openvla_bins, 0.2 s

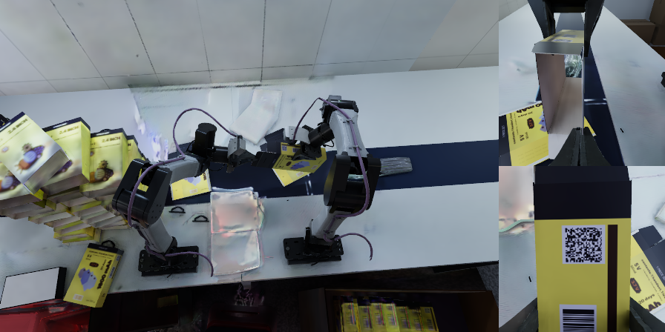R 157 -48 899, -56 39 73, 1 -88 47, 44. L 15 -28 896, 98 9 18, 0 88 -47, 0. Camera 968, -1 -46 -89

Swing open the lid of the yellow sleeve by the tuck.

128 128 128 128 128 128 95 129 135 125 131 123 117 0
